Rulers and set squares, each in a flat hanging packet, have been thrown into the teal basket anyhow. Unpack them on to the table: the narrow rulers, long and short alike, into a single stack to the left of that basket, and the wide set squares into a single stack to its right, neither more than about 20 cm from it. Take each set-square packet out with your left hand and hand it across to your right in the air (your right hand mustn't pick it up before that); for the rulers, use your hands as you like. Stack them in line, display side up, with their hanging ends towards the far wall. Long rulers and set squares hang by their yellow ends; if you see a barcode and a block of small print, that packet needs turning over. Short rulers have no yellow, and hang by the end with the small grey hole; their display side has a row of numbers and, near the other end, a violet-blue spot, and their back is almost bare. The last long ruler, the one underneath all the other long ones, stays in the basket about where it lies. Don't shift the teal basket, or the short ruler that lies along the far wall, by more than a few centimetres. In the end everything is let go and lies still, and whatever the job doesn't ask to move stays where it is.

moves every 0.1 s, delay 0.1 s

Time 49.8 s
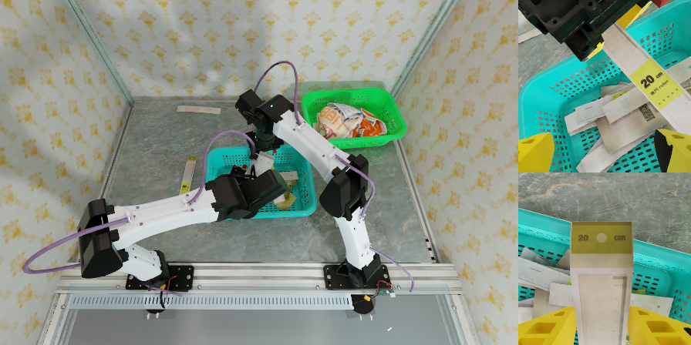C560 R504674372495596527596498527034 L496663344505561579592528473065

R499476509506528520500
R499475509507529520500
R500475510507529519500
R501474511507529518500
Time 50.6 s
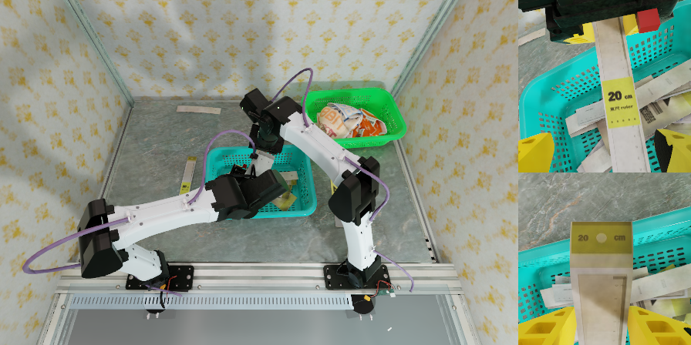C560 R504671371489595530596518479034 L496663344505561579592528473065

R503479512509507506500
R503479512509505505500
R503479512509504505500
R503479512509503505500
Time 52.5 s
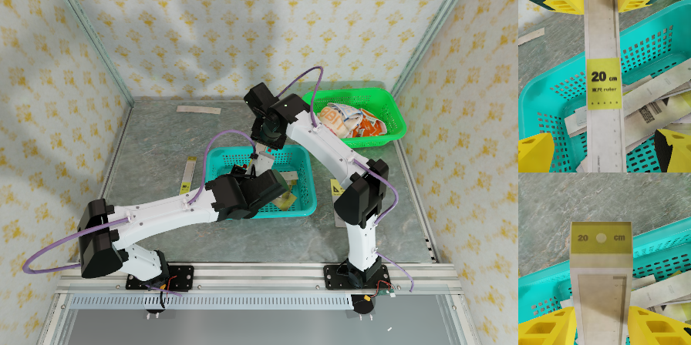C560 R505665374486591539593526473034 L496663344505561579592527473065

R499503500
R499503500 L501507509501500500495
R499503500 L502512516502500500495
L503517520
L501518516
L503519514501501501500
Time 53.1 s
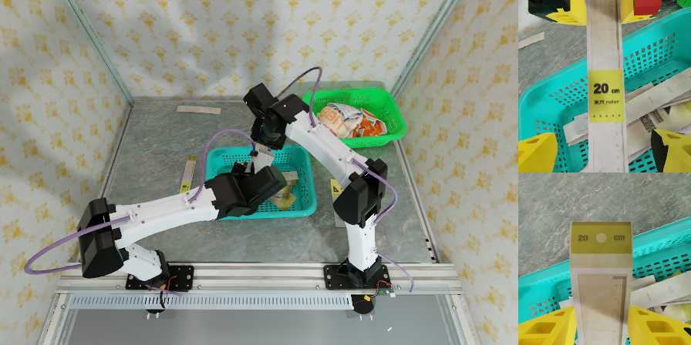C560 R505666374486591539593525472034 L496664347506559580593527473060

L503518513
L502518513
L503517512
L503515508
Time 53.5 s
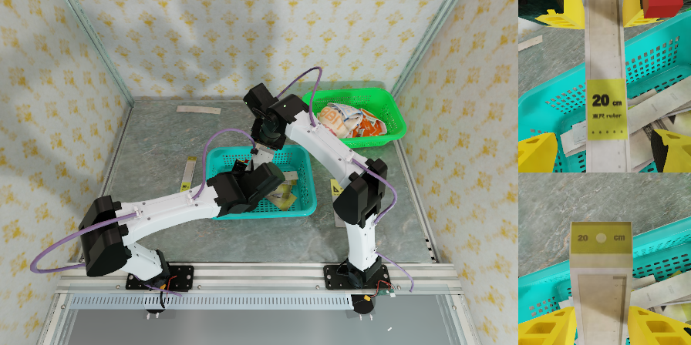C560 R505666374486591539593525472034 L497666351507558581593526473060

L502515507500501502500
L500516508
L499517509
L500517508
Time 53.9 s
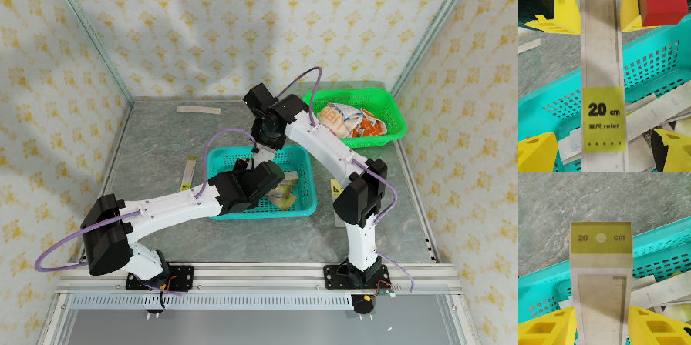C560 R505666374486591539593525472034 L498667353508557582593526473060

L500516506
L500514504
L499513503
L499513502
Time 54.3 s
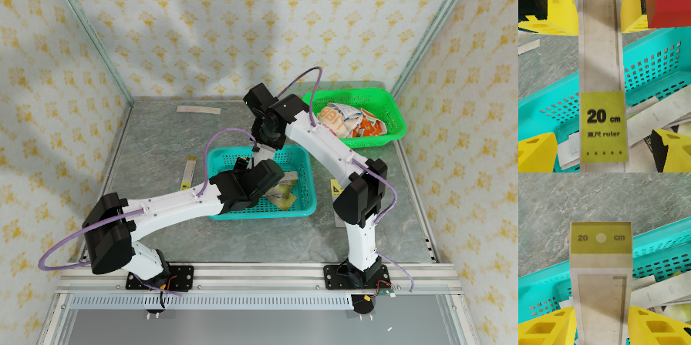C560 R505666374486591539593525472034 L498668354508557582592526472060

L499513502
L499513502
L499512501
L499507501
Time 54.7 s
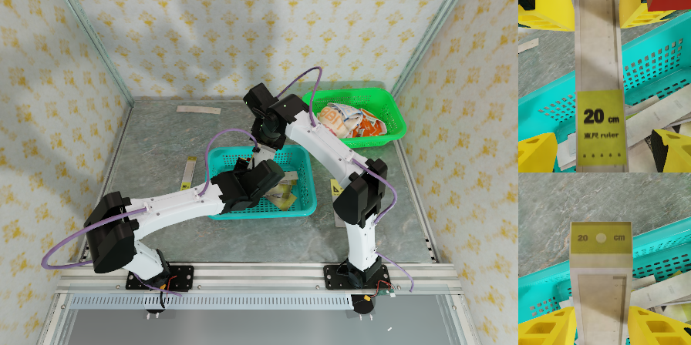C560 R505666374486591539593525472034 L498670355507558581592527472060

L499502500
hold
hold
hold
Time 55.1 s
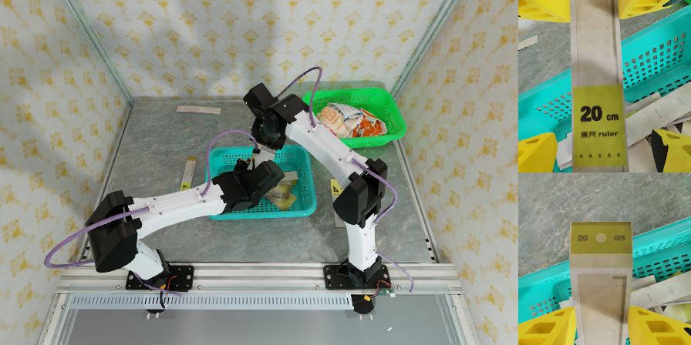C560 R505666374486591539593525472034 L498672355507558581592528472060

L499501501
L498502502
L498501502
hold
L500499500501500499469
L500499500501500500469
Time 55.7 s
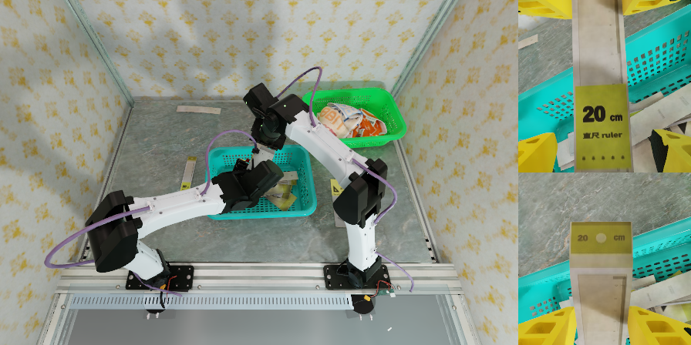C560 R505666374486591539593525472034 L497673356507558581592528473053

L500499499501500500483
L501498499501500500495
L500498499501500500495
L500498499501500500495
L500498500501500500505
hold
R500499499500500500520
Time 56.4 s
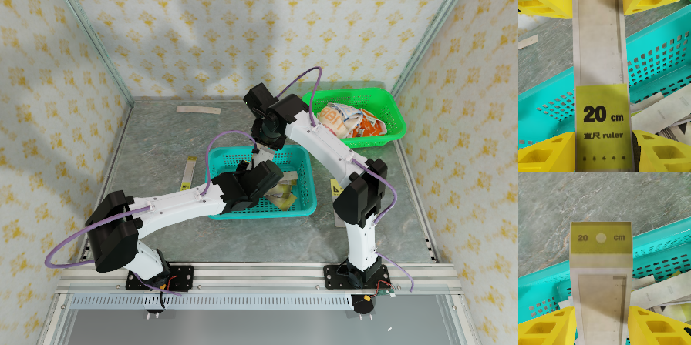C560 R505666374487591539593525473034 L497673356507558581592528473035

R500499500500500500520
R500499500500500500512 L499498500
L499498500
L499498500
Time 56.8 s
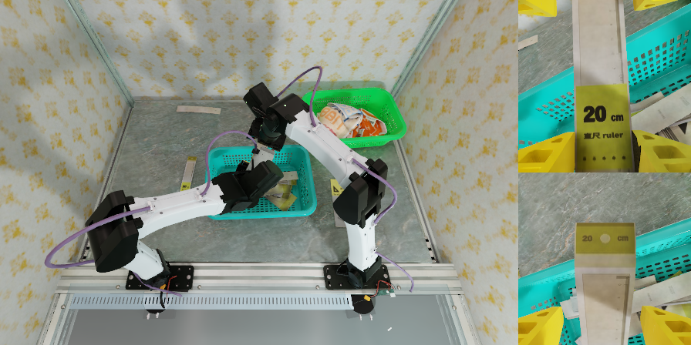C560 R505665374486591539593526473053 L497673356507558581592528472035

R501502499 L499498501
R501502499 L499497501
L499497501
R502497497 L496504498500499499500
R502492495 L492511495499499498500
R504483492 L478513494496496495500
R505474490 L467509495494493491500
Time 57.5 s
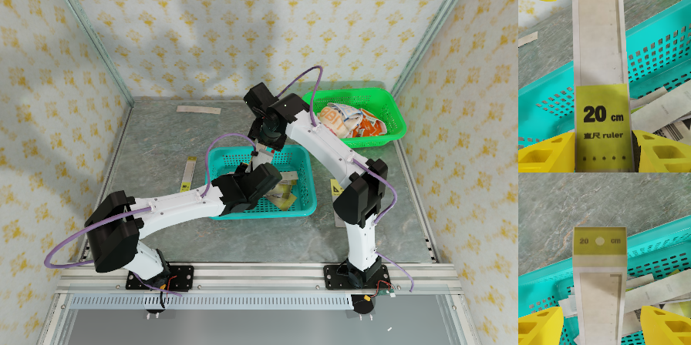C560 R505665374487591538593525473053 L495676355505559581591530473035

R504476490 L470502497494493489500
R504482489500494498500 L468499499492493488500
R504488488500488497500 L466501497489494489500
R502490489501486496500 L468504496487495492500
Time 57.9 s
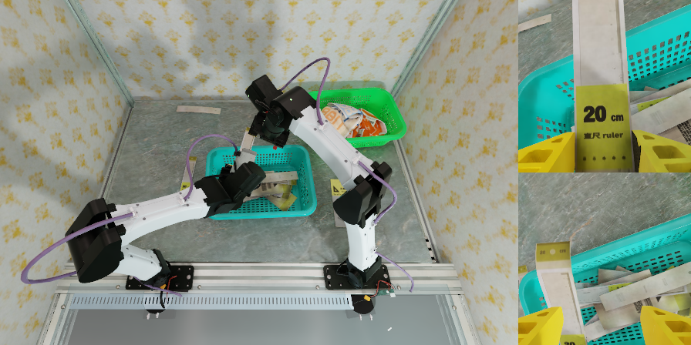C560 R506658372486591539593526473053 L484676355503560580596521480035

R502490490502482497540 L465506493485495493500
R502488491503479497540 L464508491483496494500
R502488492503480498522 L467510489483497495500
R503488491504478498500 L464510487482496494500
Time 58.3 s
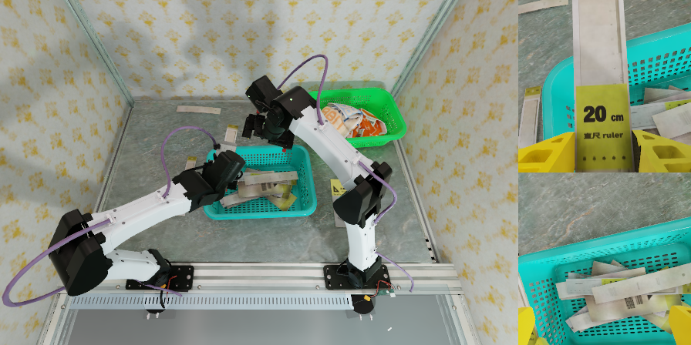C560 R506659371484592535597522487093 L472673357502566575598512487035

R505489490504476497500 L463512485479496493500
R505488493505480498500 L471513485481497494500
R504488495506478499500 L475512484483498494500
R504490495506475499500 L480510485484500494500
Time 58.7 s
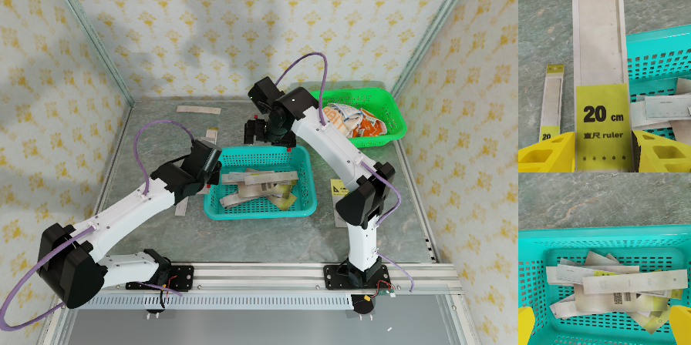C560 R506660368482593532598517505093 L459675357499574567600506495035

R503491495506472499500 L487507486487501495500
R502491496507470500500 L493506488490502496500
R500491496508469500500 L503504488493504497500
R500492495508469500500 L505502490494504497500
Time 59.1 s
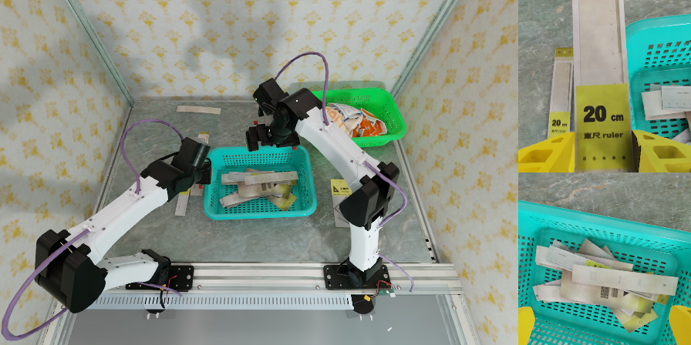C560 R508662366479594526595514528093 L454676356499579561600503498035

R499492496508469501500 L505502490495504498500
R500493495508469501500 L504502491495503498500
R500493495508468501500 L503501493496503499500
R500493495508468501500 L502500496497502499500
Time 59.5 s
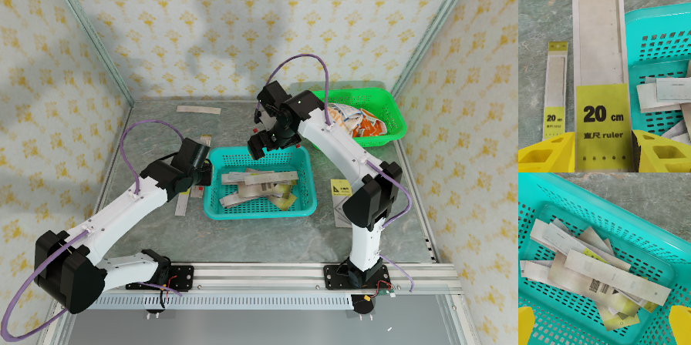C560 R509664364476595521584510552093 L454677354502581559600501496035

R500493494508468501500 L502498498
R501495493508468501500 L502496501
R501496492508468500500 L501495502
R501495492508468501500 L501495503
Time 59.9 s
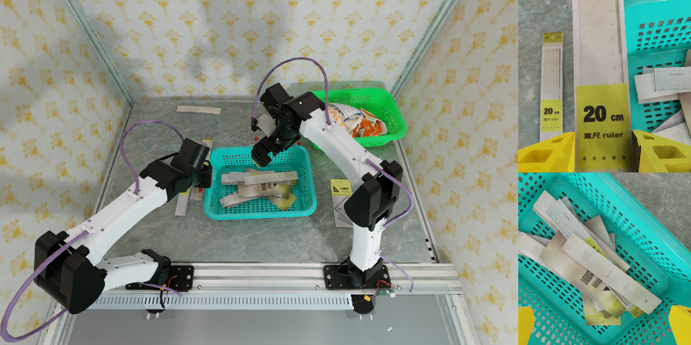C560 R509667363473595515567507574093 L455678352503583556600500494035

R501494493507468501500 L500497502
R502495492507469501500 L500499502
R503496491506469500500
R503498489505469499500
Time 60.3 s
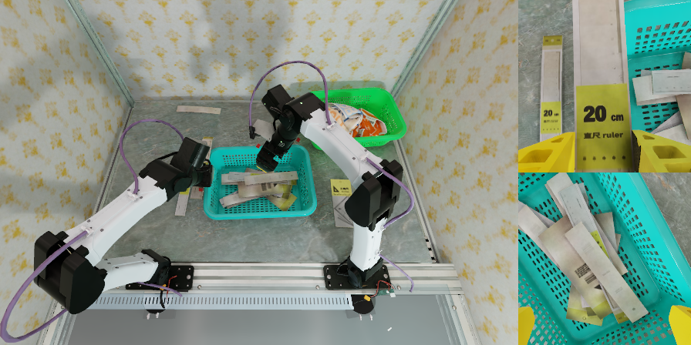C560 R509668362471595511544503590093 L455677353503582557600500494035

R504499488504468498500
R505500487503468497500
R505501487502469497500
R505502488501469497500
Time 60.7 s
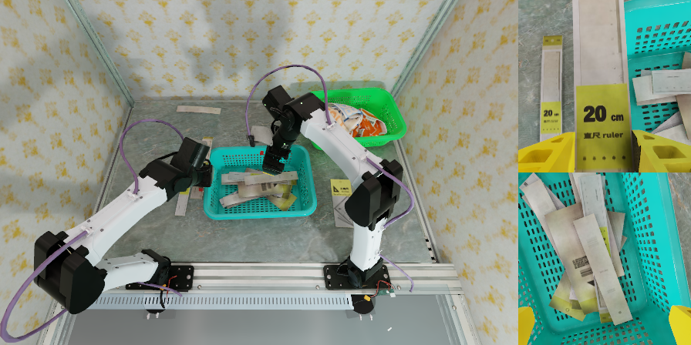C560 R510669360472596508518497598093 L455677353503582557600500494035

R503502490501472497500
R503503492500475498500
R502504493499482498500
R501502494498488499500
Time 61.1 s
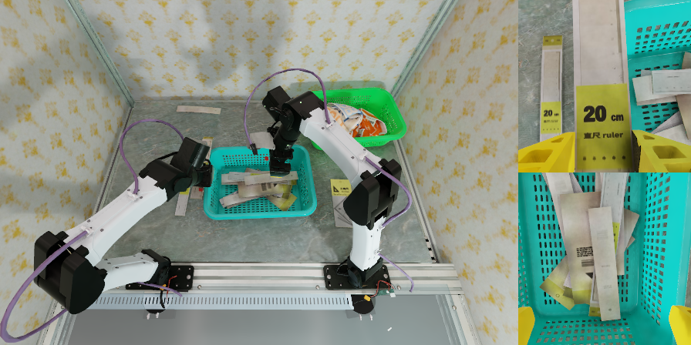C560 R511669358474596504494495600093 L455677353503582557600500494035

R501501495498493500500
R500501495498495501500
R500501495498496501500
R500501495498497501500
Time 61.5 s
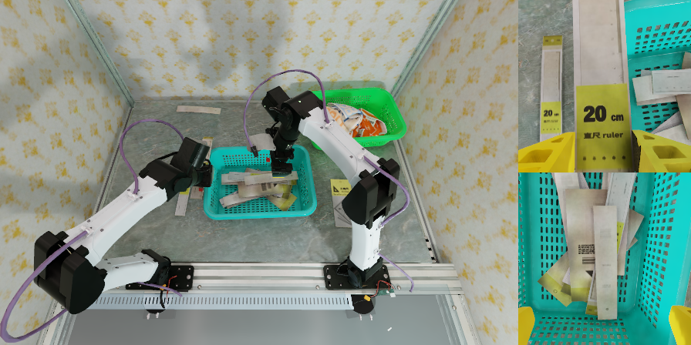C560 R511669358475597502488494599093 L455677353503582557600500494035

R501501496498498501500
R501501497
R501501497
R501501498
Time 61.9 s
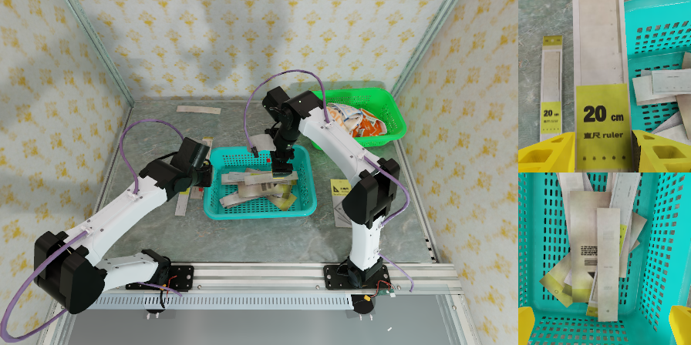C560 R511669357474596501486495599093 L455677353503582557600500494035

R501501498
R502501499
R501501499
hold
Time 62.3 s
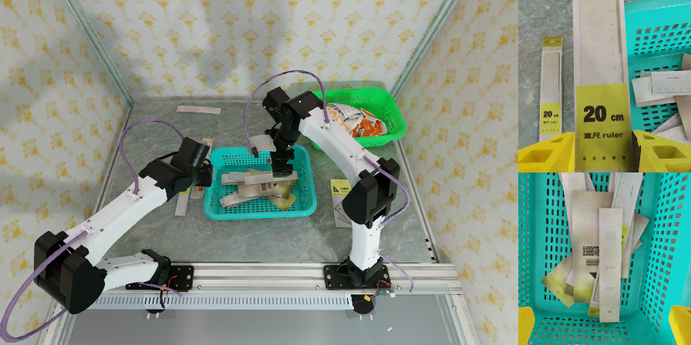C560 R511670357474596500485496599093 L455677353504582557600500494035

hold
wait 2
L485505499
L471509498
L469511497
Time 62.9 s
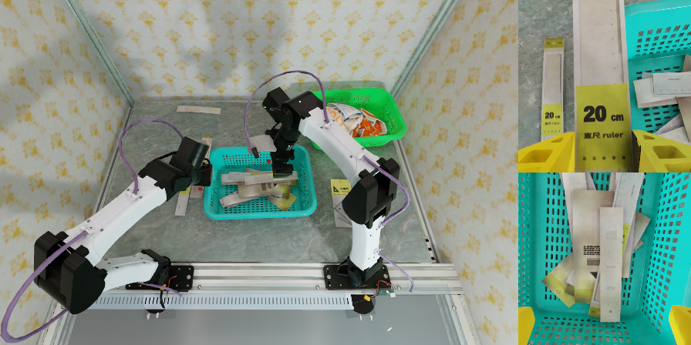C560 R511670356474597500485497599093 L453677354503582558600500495035

R504511502500500498460 L472522494
R508523504500501496460 L478530495499504499500
R510532507501501494475 L475538495498504498500
R513534515504501494500 L480539497499504498500
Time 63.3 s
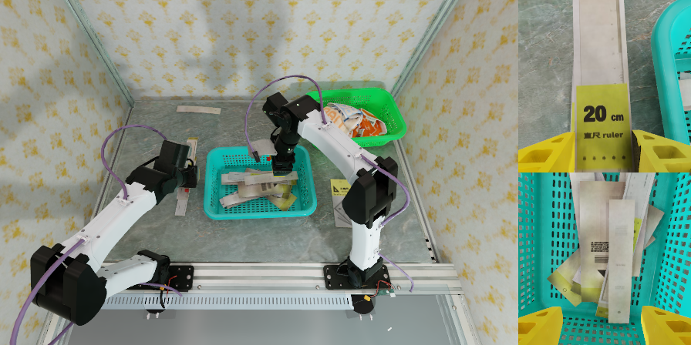C560 R513675354478597494486502599053 L441682354499582558600502499035

R514534521507500493500 L487536500501505497500
R516536524508500492500 L492536502502506497500
R512527522508499494500 L497527502502505497500
R509528520507499494500 L499527503501505497500
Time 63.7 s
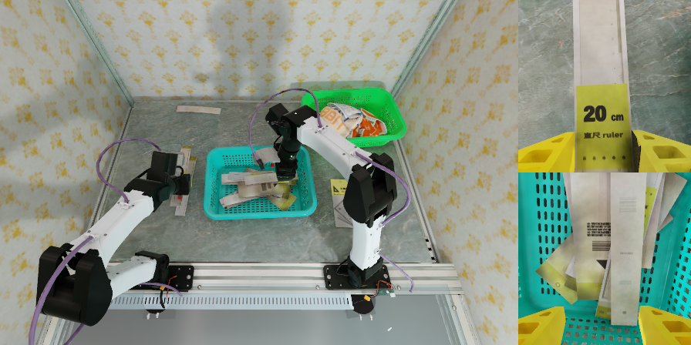C560 R518686356484599495487504599051 L434693353498582557600503499035

R508530519506499493500 L502527502501505497500
R508533517505499492500 L500531499499504497500
R507528516504499493500 L502525497499503497500
R505525514503499495500 L503520498499503497500
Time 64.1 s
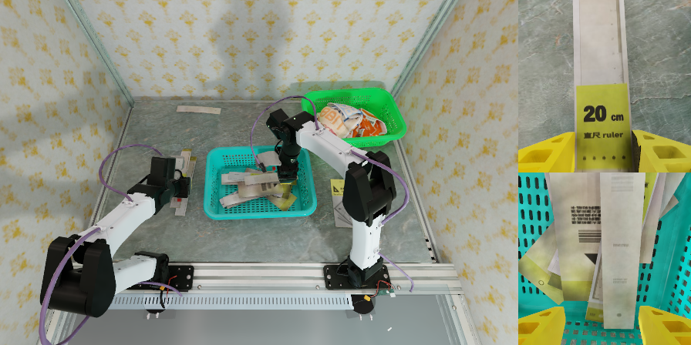C560 R521693358489599497487502599051 L432700355500581558600503497035

R503522513503499496500 L504518498500502497500
R503523511503499496500 L503521496498502497500
R502522510503499496500 L503521493497502497500
R502520509503499496500 L503519493498502497500
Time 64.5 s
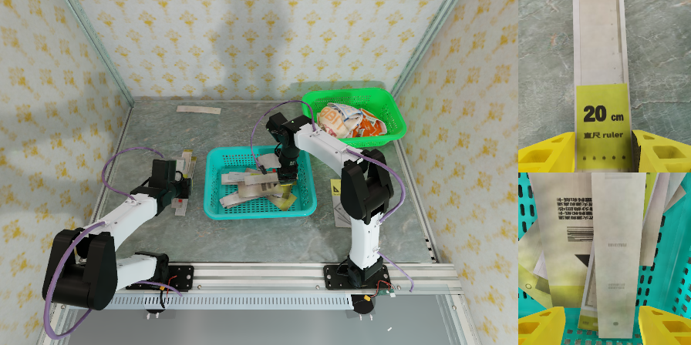C560 R522697359492600498487501599051 L432703356500580560600503496035

R501518509503499497500 L503518493498502497500
R500518509502499497500 L503518493497502497500
R500516508502499497500 L503516493497502498500
R500516508502499497500 L504516492497502498500
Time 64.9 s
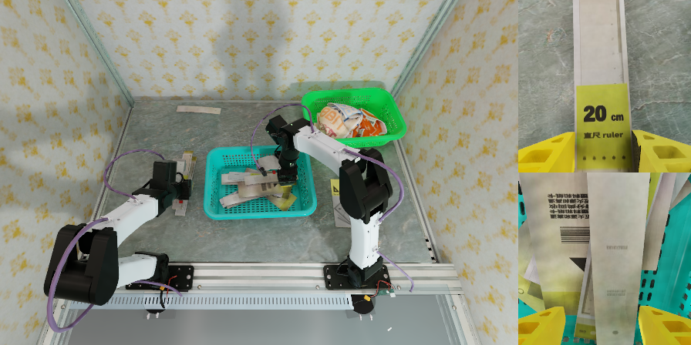C560 R522700360492600498487501599051 L432705356500580560600502496035

R501516507502499497500 L504517491497502498500
R501514507502499497500 L503517491496502498500
R501513506502499497500 L503515491496501498500
R501511506502499497500 L504513491497502498500
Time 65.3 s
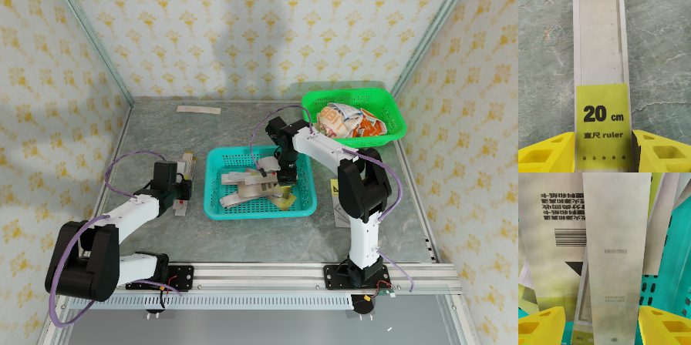C560 R522702360492600498487501599051 L432706356501580560600502496035

R501511506502499497500 L503512491497502498500
R501510506502499497500 L503512490497501498500
R501510506502499497500 L503512490496501498500
R501509504 L503511491496501498500
